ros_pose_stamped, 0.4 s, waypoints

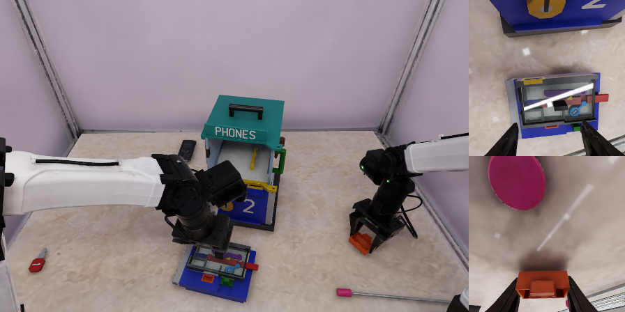R 250 -312 23, -16 21 -96, -85 -52 3, 50. L 208 64 96, 23 -13 -96, -29 -95 6, 69. Camera -174 19 664, 76 -2 -65, -2 -100 0
right_pose: {position: {x: 0.2501, y: -0.3120, z: 0.0229}, orientation: {x: -0.864, y: 0.485, z: 0.125, w: 0.053}}
right_gripper: {position: 0.0500}
left_pose: {position: {x: 0.2081, y: 0.0638, z: 0.0957}, orientation: {x: 0.981, y: -0.143, z: 0.126, w: 0.048}}
left_gripper: {position: 0.0686}

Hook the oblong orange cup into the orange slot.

right_pose: {position: {x: 0.2256, y: -0.2581, z: 0.0903}, orientation: {x: -0.852, y: 0.478, z: 0.165, w: 0.136}}
right_gripper: {position: 0.0095}
left_pose: {position: {x: 0.1795, y: 0.0271, z: 0.1618}, orientation: {x: 0.941, y: -0.251, z: 0.208, w: 0.094}}
left_gripper: {position: 0.0685}
